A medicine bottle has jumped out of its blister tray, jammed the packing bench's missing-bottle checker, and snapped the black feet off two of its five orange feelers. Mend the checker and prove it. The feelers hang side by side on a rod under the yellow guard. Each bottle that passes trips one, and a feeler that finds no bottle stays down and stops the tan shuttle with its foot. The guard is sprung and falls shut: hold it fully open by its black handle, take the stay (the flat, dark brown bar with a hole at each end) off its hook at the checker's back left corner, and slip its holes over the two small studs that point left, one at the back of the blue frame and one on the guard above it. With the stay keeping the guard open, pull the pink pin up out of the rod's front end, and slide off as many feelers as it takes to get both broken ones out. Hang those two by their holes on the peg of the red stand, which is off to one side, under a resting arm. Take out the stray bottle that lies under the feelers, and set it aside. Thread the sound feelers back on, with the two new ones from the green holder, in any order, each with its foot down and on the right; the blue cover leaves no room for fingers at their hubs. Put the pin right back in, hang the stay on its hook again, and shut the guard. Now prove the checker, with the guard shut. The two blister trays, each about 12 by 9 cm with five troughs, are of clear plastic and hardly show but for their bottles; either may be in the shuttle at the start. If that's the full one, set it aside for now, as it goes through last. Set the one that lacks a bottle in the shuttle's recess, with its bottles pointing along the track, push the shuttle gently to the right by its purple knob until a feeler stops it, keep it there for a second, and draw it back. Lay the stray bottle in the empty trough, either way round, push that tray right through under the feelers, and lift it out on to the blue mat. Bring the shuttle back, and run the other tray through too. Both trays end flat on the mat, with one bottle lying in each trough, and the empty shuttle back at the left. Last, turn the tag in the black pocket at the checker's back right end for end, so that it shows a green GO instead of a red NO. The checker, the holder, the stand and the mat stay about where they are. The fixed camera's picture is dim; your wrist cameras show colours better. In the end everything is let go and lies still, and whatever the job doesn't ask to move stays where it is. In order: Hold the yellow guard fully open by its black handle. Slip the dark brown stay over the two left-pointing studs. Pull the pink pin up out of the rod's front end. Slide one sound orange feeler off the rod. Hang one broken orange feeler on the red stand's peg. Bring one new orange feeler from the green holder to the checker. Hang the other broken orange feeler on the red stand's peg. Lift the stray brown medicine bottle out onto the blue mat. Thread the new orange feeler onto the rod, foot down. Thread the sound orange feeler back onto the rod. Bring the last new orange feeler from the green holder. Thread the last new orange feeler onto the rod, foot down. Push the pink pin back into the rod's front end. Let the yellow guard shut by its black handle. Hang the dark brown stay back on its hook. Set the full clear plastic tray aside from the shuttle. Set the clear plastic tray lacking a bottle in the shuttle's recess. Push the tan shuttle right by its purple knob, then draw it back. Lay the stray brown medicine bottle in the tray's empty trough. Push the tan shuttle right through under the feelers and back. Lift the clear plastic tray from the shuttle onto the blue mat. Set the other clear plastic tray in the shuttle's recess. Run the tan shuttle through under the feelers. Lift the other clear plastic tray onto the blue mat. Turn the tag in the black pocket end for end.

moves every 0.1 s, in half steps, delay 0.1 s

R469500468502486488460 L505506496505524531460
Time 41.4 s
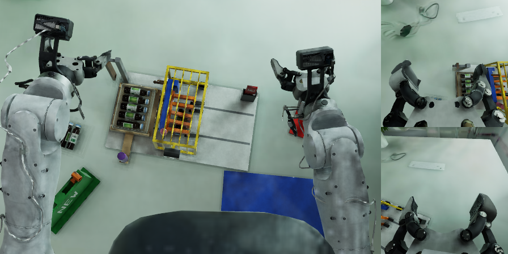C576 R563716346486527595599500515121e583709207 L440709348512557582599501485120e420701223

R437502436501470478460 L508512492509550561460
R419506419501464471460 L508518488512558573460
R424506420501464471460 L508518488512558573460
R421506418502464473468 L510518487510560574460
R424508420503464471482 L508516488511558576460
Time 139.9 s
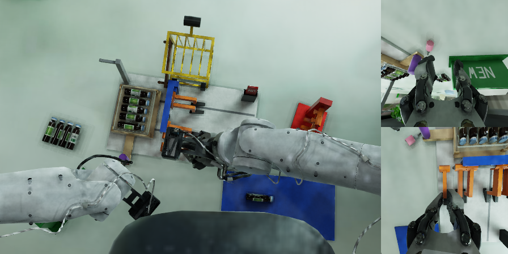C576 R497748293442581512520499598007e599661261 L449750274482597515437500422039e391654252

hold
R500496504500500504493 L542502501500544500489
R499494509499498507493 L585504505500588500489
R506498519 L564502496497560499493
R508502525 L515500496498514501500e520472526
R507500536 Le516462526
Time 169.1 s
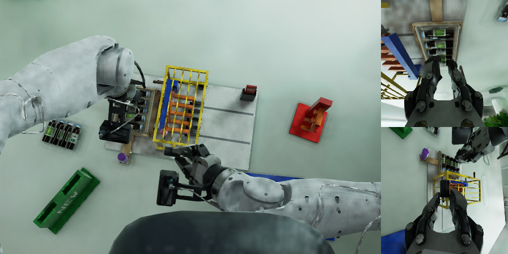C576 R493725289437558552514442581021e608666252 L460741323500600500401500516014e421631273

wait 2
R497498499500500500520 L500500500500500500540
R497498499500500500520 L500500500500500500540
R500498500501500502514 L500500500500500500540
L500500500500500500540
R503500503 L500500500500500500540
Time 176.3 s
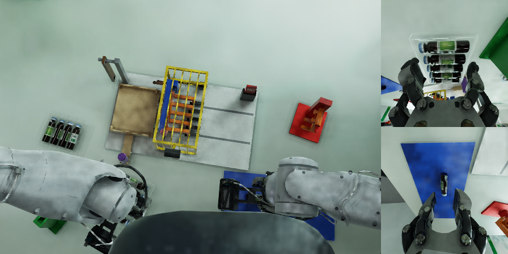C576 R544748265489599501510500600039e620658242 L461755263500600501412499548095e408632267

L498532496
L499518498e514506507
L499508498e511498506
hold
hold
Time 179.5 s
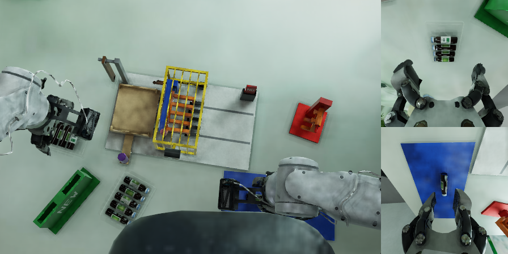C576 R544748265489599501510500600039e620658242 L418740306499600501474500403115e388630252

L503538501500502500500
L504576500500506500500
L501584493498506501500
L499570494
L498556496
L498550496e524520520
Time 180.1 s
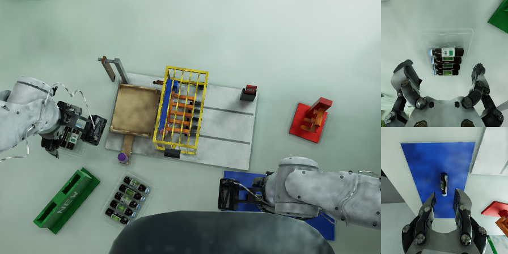C576 R544748265489599501510500600039e620658242 L419755307499600502471501404115e392636256

L498530496e517508514
L496510495
hold
hold
hold
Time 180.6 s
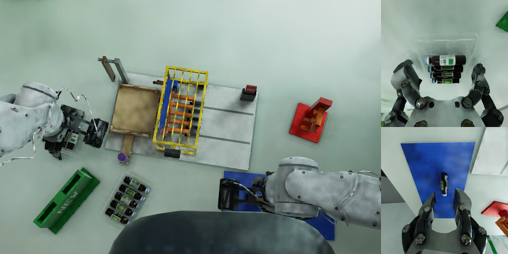C576 R544748265489599501510500600039e620658242 L419760307499600501471501404115e395639259

L500500500499500498463
L500500500499500498463
L497500499500500500475
L497502499499500503484
L497502499499500503484
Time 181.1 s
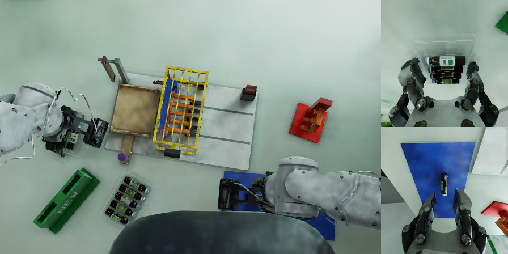C576 R544748265489599501510500600039e620658242 L419760307500600501471501404094e395639259

L498502501500502500484
hold
hold
L497484497
L497468497
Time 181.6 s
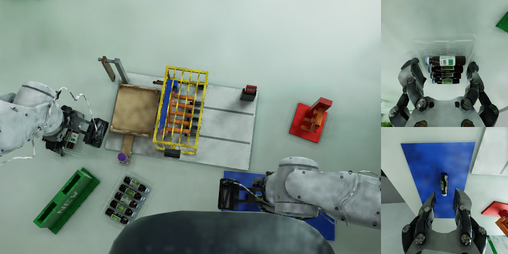C576 R544748265489599501510500600039e620658242 L419760306500600501470501404094e395637259

L514452507501512502490
L532446513501526502490
L558464523500550500490
L574484529500566500490e561476546
L580496529498570501490e577478552
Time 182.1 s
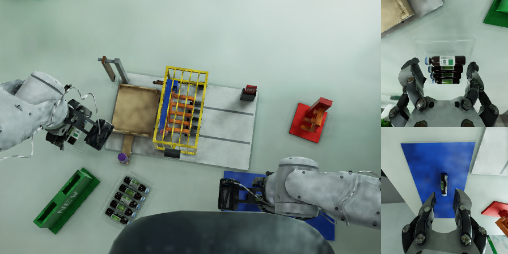C576 R544748265489599501510500600039e620658242 L430751310500600500441501419094e399632261

L575496533501572502490
L575496533501572502490
L577496532501570502490
L577494532501570502490
L575496533501570502490
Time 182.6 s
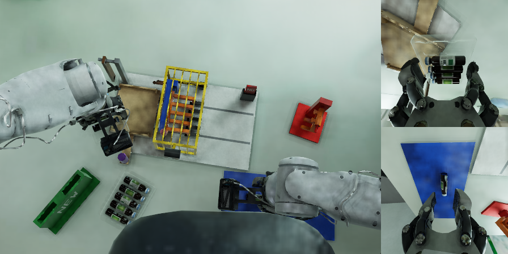C576 R544748265489599501510500600039e620658242 L447751316500600500406500466094e417629271

L576496535501570502490
L575496533501570502490
L545498520501540502490
L512500508501510502490
L496502502
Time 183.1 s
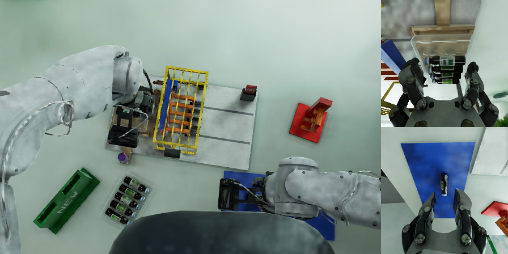C576 R544748265489599501510500600039e620658242 L463750323499600501401499516094e433630275

hold
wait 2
L502510499
L504522498
L504524498
L502518499
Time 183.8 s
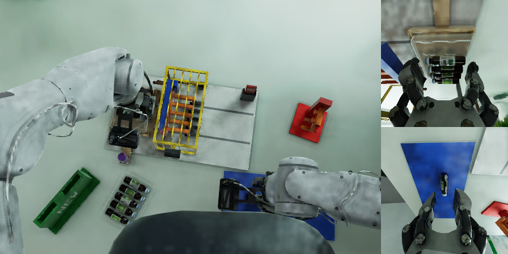C576 R544748265489599501510500600039e620658242 L463752322499600500401499516094e434632275

L501514502
L501516502
L501510502
L499502503
hold
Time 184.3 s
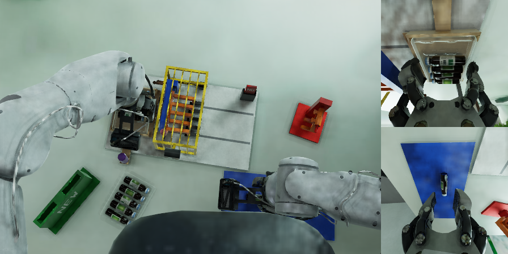C576 R544748265489599501510500600039e620658242 L463756322499600500401499516094e435635275

hold
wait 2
R500500500500500500491 L501500502501500497514
R500500500500500500491 L501500502499500498509
R500500500500500500494 L501500502500500500506
hold
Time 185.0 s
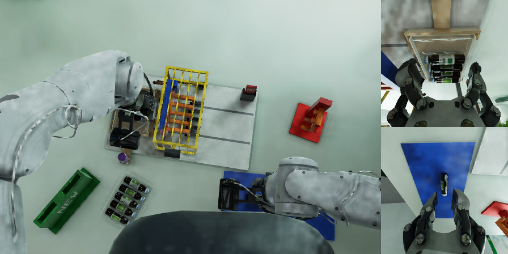C576 R544748265489599501510500600031e620658242 L463755323500600501401500516103e434634275

hold
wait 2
R497512497 L494468496499498498500
R496526495502502499500 L488436497499496498500
R492536492 L477432486491460484500
R492536492 L468448466483428470500
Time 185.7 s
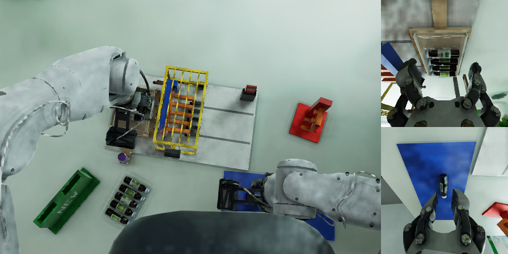C576 R544751265490599502511499599031e620659242 L462748321502600499401502510103e429630274

R494536496 L458464457481416465500
R495538498 L461470456482414462500
R497524497 L465474454482414462500e367516429
R497508497 L467476453480412463500
L478484449479414461500
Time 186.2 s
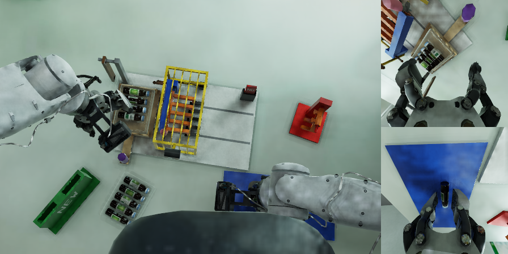C576 R543759264490599502511499599031e617663243 L452740311536593498427527437103e400628261

L485490445479414461500
L496498441479414461500
L506504439480414463500
L514510435480414463500e445538402
L515512433480414463500e457536410
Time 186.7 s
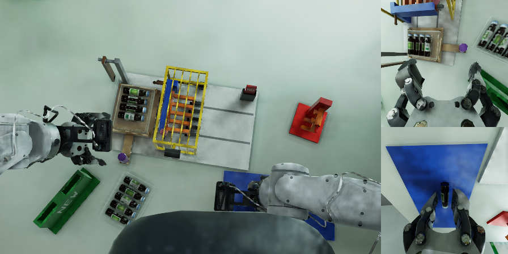C576 R543759264490599502511499599031e617663243 L451738299559577523506524403103e378635239

L514512431477414462500
L514512431477416462500
L511510454486452478500
L506508473493490494500
hold
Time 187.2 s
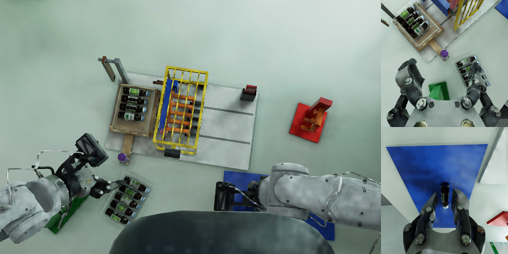C576 R543759264490599502511499599031e617663244 L453741286556567548565500424103e372641224

hold
hold
L507508510502498499460
L516516517502498499460
L521524517500500500460
L521524517500500500466
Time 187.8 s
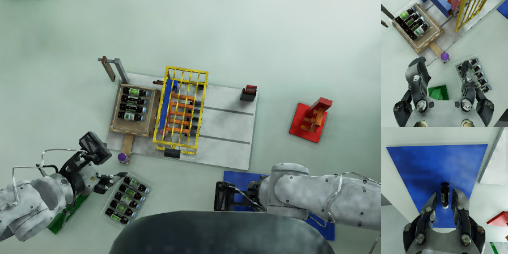C576 R542759264490599502511499599031e617663244 L455743288556567549565500424066e374642228

L519524518501500502478
L519526518501500502490
L512516512
L504506505
hold
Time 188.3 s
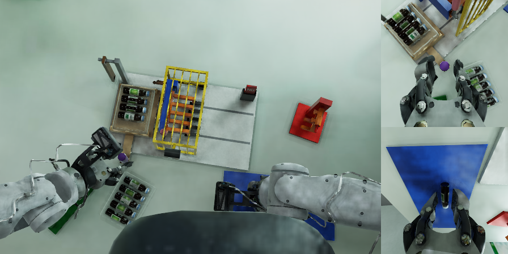C576 R542759264490599502511499599031e617663244 L460747291556567549565501424038e377646235

hold
L498500501500498500485
L498500501500498500485
L500500500500500500490
hold
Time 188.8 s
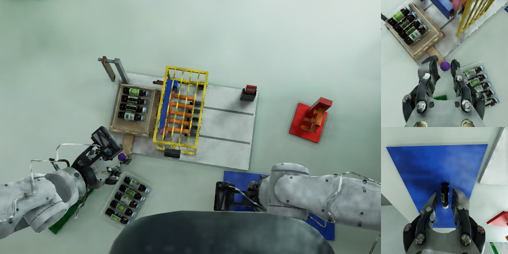C576 R542759264490599502511499599031e617663244 L459748291556567549566501424024e377646235

hold
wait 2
L510500498503500497500
L520500496
L534502492504500494500
L550500489504502494500
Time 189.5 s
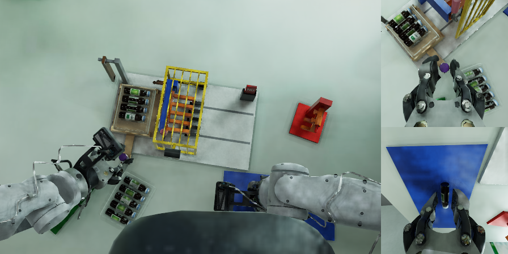C576 R542759264490599502511499599031e617663244 L462747291557565551566501425023e378647236

L555500487504502494500
L555500487503500492500
L555500487503500492500
L556500489504502494500
L548500490504502494500
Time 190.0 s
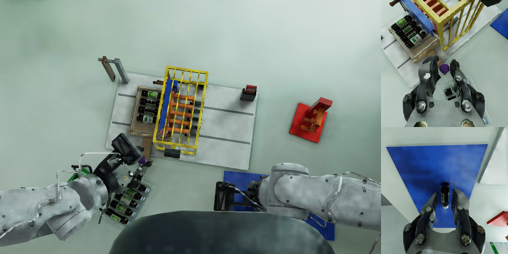C576 R542759264490599502511499599031e617663244 L474747290560559553566501425023e382652241

L540500492e513526505
L530502494e510520502
L525500493
L522500495
L520500496
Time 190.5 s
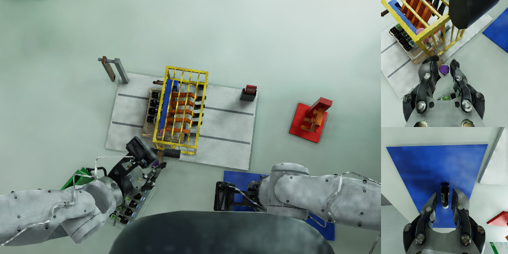C576 R542759264490599502511499599031e617663244 L482747289561557554565501424023e386657244

L513500494
L507500495
L503500497
L503500497
L503500497
L503500497
L503500497
L503500497
L503500497
L503500497
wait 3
R500500500500500500476 L503500497
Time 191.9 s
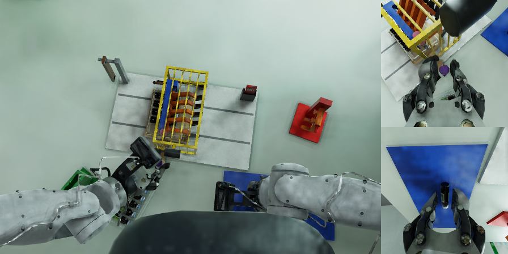C576 R542759264490599502511499599031e617663244 L484747289561557554566501424023e387658245

R500500500500500500476 L504500498
R500500500500500500486 L506500498
R500500500500500500490 L506500498
R500500500500500500490 L506500498
R500500500500500500490
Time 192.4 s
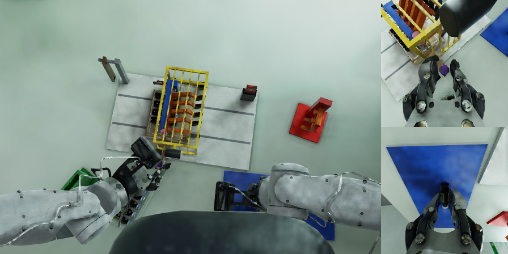C576 R542759264490599502511499599017e617662244 L484747288561557554566501425023e387658245

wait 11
R491456508 L492500501
R482412519 L482500503
R453400553507500501490 L462502508498498501500
R436414573509502501490 L447502514498498505500
R422422582509500501490 L436500519497498508500
